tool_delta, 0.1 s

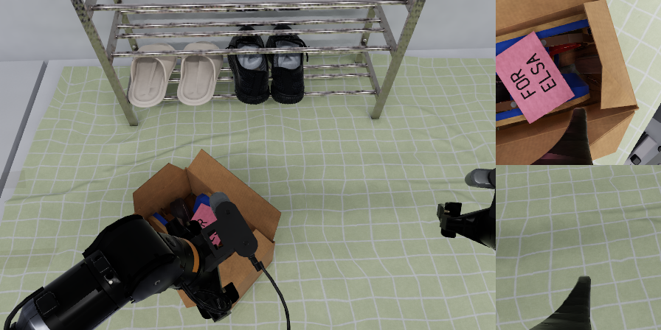R 366 567 272, 7 76 65, 100 -1 -10, 80. L -49 558 174, 24 94 24, 51 9 -86, 75. Camera 777, 0 84 54, 100 0 0

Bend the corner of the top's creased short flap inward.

R500500500500500500499 L511494519496493525501
